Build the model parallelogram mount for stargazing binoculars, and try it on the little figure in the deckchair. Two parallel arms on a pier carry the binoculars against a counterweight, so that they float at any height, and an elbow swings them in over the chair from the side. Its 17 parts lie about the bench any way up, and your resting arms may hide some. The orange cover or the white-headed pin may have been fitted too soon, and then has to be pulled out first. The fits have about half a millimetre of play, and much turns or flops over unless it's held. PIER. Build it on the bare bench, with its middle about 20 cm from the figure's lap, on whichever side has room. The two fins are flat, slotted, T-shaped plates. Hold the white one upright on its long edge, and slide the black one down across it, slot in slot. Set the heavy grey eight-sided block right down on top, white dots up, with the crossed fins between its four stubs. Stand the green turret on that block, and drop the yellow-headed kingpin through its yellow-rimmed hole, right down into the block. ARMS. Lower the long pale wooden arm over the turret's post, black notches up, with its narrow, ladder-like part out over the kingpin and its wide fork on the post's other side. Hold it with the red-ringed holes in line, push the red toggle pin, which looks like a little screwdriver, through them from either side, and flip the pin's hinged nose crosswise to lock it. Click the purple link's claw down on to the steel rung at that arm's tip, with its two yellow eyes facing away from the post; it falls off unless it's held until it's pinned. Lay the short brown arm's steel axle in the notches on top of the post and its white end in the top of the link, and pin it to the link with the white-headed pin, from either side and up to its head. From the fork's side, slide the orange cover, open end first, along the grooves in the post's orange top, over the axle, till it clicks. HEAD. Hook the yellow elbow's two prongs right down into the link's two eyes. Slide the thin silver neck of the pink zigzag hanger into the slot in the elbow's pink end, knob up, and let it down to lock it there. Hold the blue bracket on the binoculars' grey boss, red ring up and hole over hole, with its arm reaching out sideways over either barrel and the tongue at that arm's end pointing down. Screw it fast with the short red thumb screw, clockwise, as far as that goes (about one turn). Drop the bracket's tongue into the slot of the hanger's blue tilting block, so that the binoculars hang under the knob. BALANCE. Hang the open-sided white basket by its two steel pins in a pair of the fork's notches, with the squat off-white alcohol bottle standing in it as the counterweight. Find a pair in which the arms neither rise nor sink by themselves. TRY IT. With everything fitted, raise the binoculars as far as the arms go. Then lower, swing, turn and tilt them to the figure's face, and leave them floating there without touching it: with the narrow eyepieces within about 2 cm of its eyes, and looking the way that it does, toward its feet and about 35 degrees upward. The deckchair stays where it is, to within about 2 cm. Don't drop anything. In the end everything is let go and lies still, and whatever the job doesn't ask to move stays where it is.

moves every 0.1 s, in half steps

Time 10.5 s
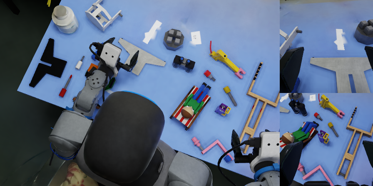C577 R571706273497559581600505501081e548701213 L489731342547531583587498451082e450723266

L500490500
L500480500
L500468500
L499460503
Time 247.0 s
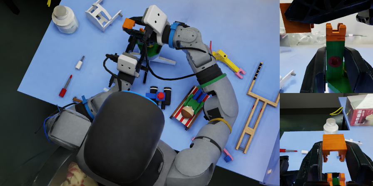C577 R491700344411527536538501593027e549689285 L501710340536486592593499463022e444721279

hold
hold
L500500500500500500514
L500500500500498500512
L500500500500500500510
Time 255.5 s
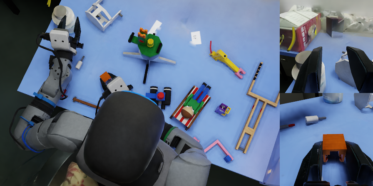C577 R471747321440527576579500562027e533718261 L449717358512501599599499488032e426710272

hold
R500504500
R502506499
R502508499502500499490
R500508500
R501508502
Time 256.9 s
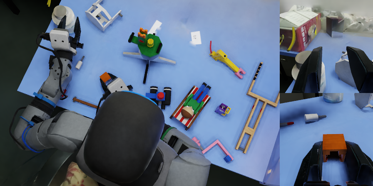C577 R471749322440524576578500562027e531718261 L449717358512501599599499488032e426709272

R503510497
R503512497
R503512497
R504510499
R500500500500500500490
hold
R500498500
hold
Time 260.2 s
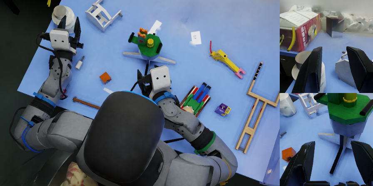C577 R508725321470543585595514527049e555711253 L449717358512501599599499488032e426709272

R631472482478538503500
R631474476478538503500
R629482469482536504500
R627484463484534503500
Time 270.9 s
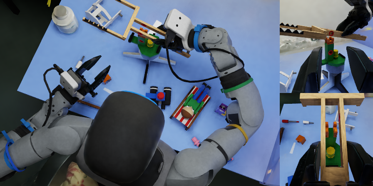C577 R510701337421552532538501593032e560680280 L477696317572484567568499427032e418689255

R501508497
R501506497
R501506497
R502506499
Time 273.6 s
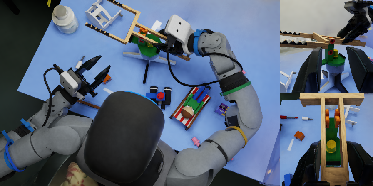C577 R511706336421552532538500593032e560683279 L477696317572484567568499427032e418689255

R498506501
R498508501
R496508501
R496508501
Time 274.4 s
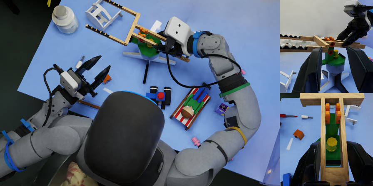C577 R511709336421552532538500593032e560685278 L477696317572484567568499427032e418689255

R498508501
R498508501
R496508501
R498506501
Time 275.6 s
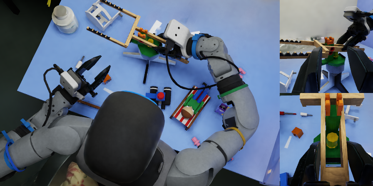C577 R511713336421552532538500593032e560687278 L477696317572484567568499427032e418689255

R498508501
R498508501
R498508501
R498508501
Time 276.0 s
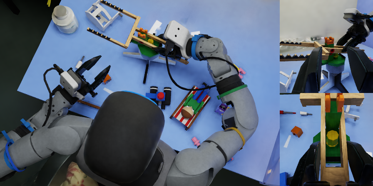C577 R511714336421552532538500593032e559687278 L477696317572484567568499427032e418689255

R498508501
R498508501
R496506501
R496506501
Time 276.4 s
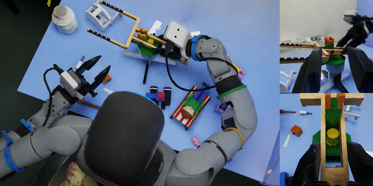C577 R511715336421552532537500593032e559688278 L477696317572484567568499427032e418689255

R498508501
R498506501
R498504501
hold
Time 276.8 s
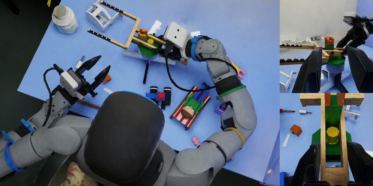C577 R511716336421552532538500593032e559688278 L477696317572484567568499427032e418689255

hold
hold
L490512497499498503512
L481522494495494504512
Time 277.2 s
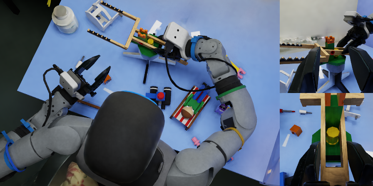C577 R510716336421552532537500593032e559688278 L476697317571485568569498428040e418688254

L461542484490490508507
L448556478486486509500
L428574470481482513500
L420586464480478515500
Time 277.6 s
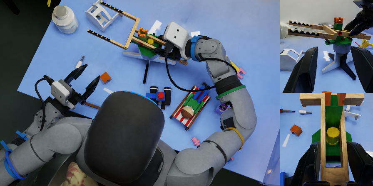C577 R510716336420552532537500593032e559688278 L466707313565496576576496435043e420685247

L412594460477476519500
L411596461475476519500
L410598459472476518500
L406598460472474518500
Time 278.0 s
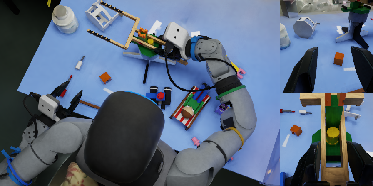C577 R510716336420552532537500593032e559688278 L452723306553514583584497446043e423684242

L408594460474476517500
L413588462475476515500
L426574468479480513500
L435564471482482510500
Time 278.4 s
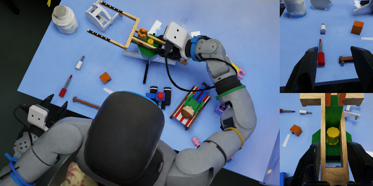C577 R510716336420552532537500593032e559688278 L438737301541529586590498457043e425688240

L453544480486488509500
L464532483489490506500
L480518490493494504500
L487512494496494501500
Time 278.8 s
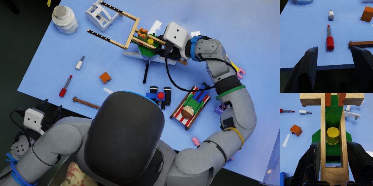C577 R510716336420552532537500593032e559688278 L434742299537534586592499461043e425689240

L492506496
L494504496
L494504496
L494504496
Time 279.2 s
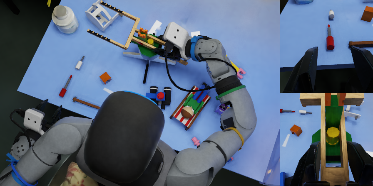C577 R510716336420552532537500593032e559688278 L434742298536534586592499462043e425690240

L494504496
L497502497
hold
hold
hold
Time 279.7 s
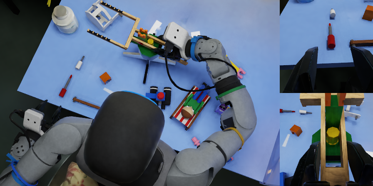C577 R510716336421552532537500593032e559688278 L433742298536535587593499462043e426690240

L502508506500500500488
L505514513500500500488
L508524525500500500492
L512530530502500499500
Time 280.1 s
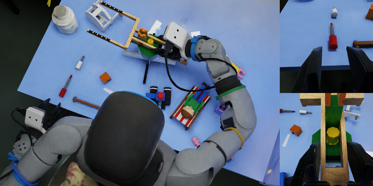C577 R510716336421552532537500593032e559688278 L434745301535534587593498463032e426692242

L515532531
L514530527
L512526523
L511522520
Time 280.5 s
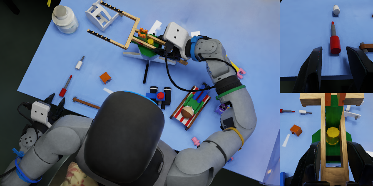C577 R510716336421552532537500593032e559688278 L436749306535534588593498464032e426698244

L508516516
L506512513
L505506509
L506502504
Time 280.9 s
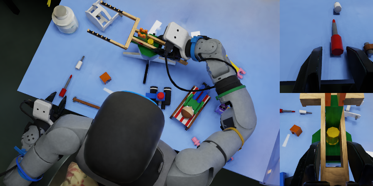C577 R510716336421552532537500593032e559688278 L436751307534534587593498464032e427700246

L506500504
L506500504
L506498504
L506498504
L503498503
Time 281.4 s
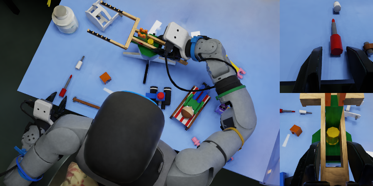C577 R510716336421552532537500593032e559688278 L436752307535535587593498464032e427700246

L503498503
hold
hold
hold
L501498502500500500468
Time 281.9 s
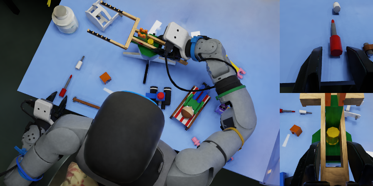C577 R510716336421552532537500593032e559688278 L437752308535534587593498463025e427700246

L501500502500500500468
L500500500500500500481
L497500499501500502486
L497500499501500502486
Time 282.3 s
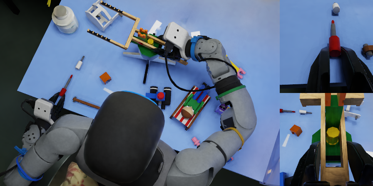C577 R510716336421552532537500593032e559688278 L437751308535534587593499463015e427700246

L497500499500500500486
hold
hold
hold
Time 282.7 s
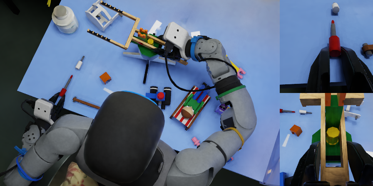C577 R510716336421552532537500593032e559688278 L437751308536534587593499463015e427700246

hold
L498490501
L500480500
L501468502
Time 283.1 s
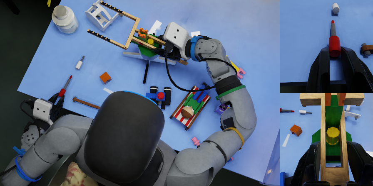C577 R510716336421552532537500593032e559688278 L437750307535535587593499463015e426698245

L501462504
L500462517502494499490
L498466530502488499490
L493474560502478499490
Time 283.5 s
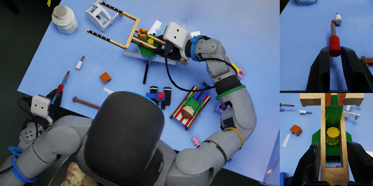C577 R510716336421552532537500593032e559688278 L436745310531535588594499467014e424694245

L489482580500468500490
L486490596500462500490
L486494600500460500490
L487500585498466501490
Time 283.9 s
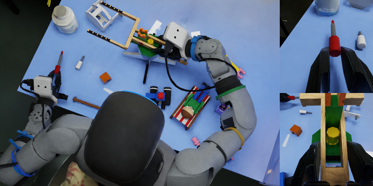C577 R510716336421552532537500593032e559688278 L434743326511535593599499489014e422697251

L488504570498472501490
L491514543498482501490
L496524525500490500490
L496530508
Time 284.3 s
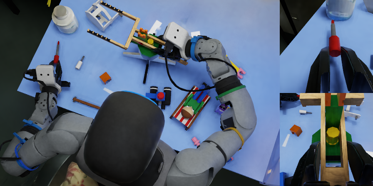C577 R510716336421552532537500593032e559688278 L432746333500536593600499500014e423703256

L501528504
L504512505
L506502504
L506496504
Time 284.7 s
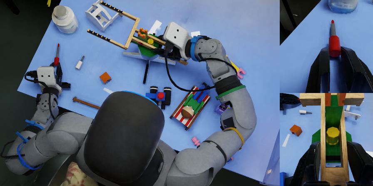C577 R510716336421552532537500593032e559688278 L431750333500537593600499501014e425705257

L508494504
L508494504
L506492506
L506494504
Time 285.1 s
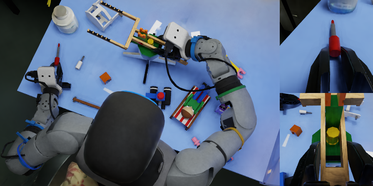C577 R510716336421552532537500593032e559688278 L432750333500537593600499500014e425705257

L506494504
L503496503
L501496502
hold
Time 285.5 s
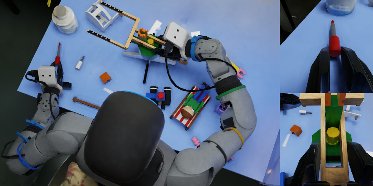C577 R510716336421552532537500593032e559688278 L432749334501536593600499500014e425705257

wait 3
L498504501
L500508500
L498512501
L499516498
L501516497
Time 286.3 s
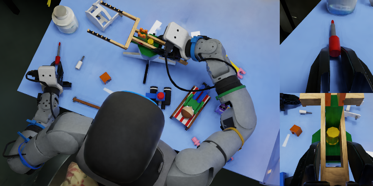C577 R510716336421552532537500593032e559688278 L432750334500535594600499500014e426706257

L501516496
L501514497
L501514497
L501510497
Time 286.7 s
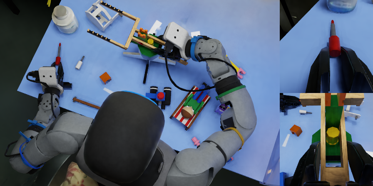C577 R510716336421552532537500593032e559688278 L432751334500535594600499500014e426707257

L501508497
L501508497
L501508497
L501508497
L502508495
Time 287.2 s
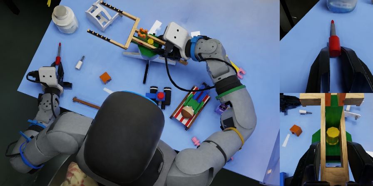C577 R510716336421552532537500593032e559688278 L432751334500534594600499500014e426707258

L502508495
L501506496
L501506497
L500500500500500500490
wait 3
L500500500500500500514
L500500500500500500512
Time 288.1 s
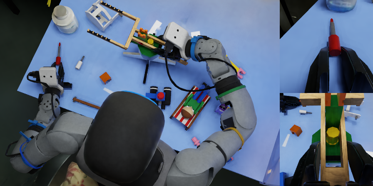C577 R510716336421552532537500593032e559688278 L432752334501535594600499499020e426707258

L498498501500500500509
L497494503
L497494503
L497494503
L499494503
L499496503
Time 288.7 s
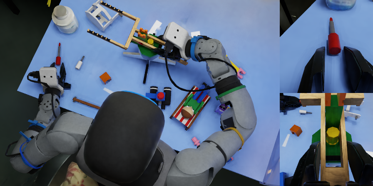C577 R510716336421552532537500593032e559688278 L432752334501535594600499499025e426707257

L501496502
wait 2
L499494492
L500492483
L500490475
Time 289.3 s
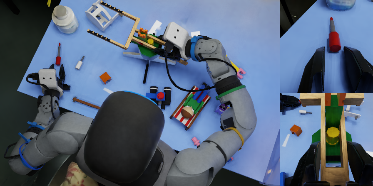C577 R510716336421552532537500593032e559688278 L432751332501535594600499499025e426706256

L502488474
L502484470
L504482467
L504472480
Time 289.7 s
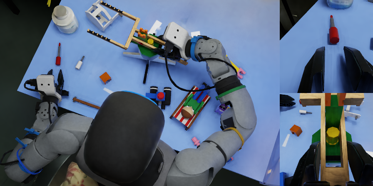C577 R510716336421552532537500593032e559688278 L432749327501535594600499500025e425703252

L504466492502502499500
L504468505
L500476506497502499500
L499488504
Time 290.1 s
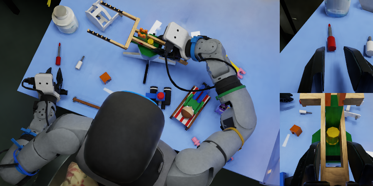C577 R510716336421552532537500593032e559688278 L432743327503535594600500497025e423699251

L500496500
L500500500
hold
hold
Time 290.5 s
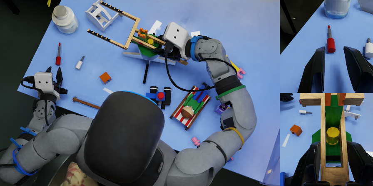C577 R510716336421552532537500593032e559688278 L432743327503535594600499497025e423698251

L497504497
L499502496
L499502498
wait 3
L501506508502498499506
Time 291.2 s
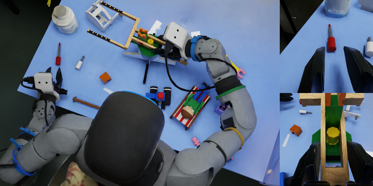C577 R510716336421552532537500593032e559688278 L432743327502535593600499498026e423699252

L501512515502498499506
L498524526502496499500
L500534530
L500536532498496501500
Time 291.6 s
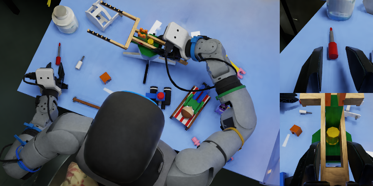C577 R510716336421552532537500593032e559688278 L432746333500533594600498501030e424703255

L499534528
L499530522
L500526519
L502520512
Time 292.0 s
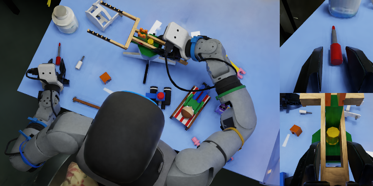C577 R510716336421552532537500593032e559688278 L432750337499534594600498502030e426707259

L504516511
L504510505
L503506503
L504502501
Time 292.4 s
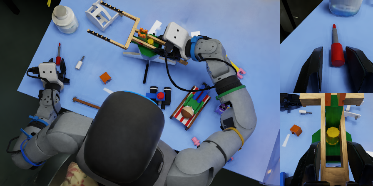C577 R510716336421552532537500593032e559688278 L432752338498534594600498502030e427708260

L504502501
L504502501
L504502501
hold
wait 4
